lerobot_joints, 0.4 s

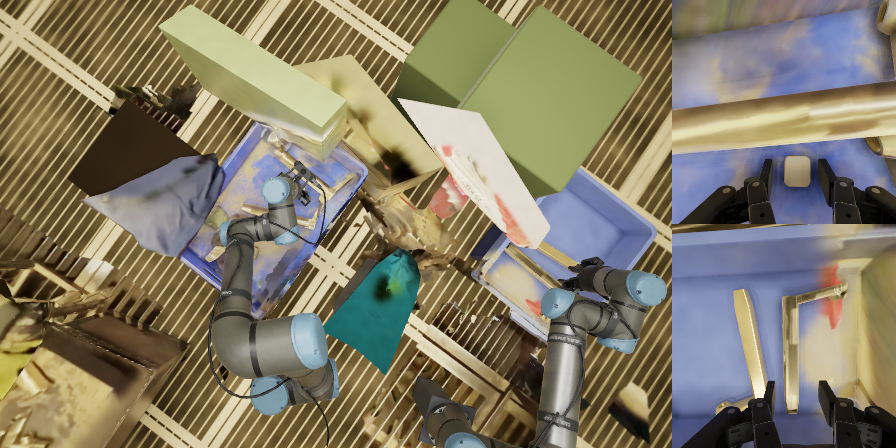R joints -92 -106 -91 -71 91 112, 594 -456 190, 0 0 -100, -91 41 0, 47. L joints -63 -119 -106 -37 81 54, 630 424 12, 20 -11 -97, -47 -88 0, 48. Camera 468 246 1404, 6 1 -100, 29 -96 0
{"right_j1.pos": -92.1, "right_j2.pos": -106.4, "right_j3.pos": -90.9, "right_j4.pos": -71.0, "right_j5.pos": 91.3, "right_j6.pos": 111.6, "right_grip.pos": 53, "left_j1.pos": -63.1, "left_j2.pos": -118.9, "left_j3.pos": -106.2, "left_j4.pos": -37.3, "left_j5.pos": 80.9, "left_j6.pos": 54.3, "left_grip.pos": 55}

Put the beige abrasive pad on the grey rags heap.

{"right_j1.pos": -92.1, "right_j2.pos": -106.4, "right_j3.pos": -90.9, "right_j4.pos": -71.0, "right_j5.pos": 91.3, "right_j6.pos": 111.6, "right_grip.pos": 53, "left_j1.pos": -63.1, "left_j2.pos": -118.7, "left_j3.pos": -106.2, "left_j4.pos": -37.6, "left_j5.pos": 80.8, "left_j6.pos": 54.3, "left_grip.pos": 7}
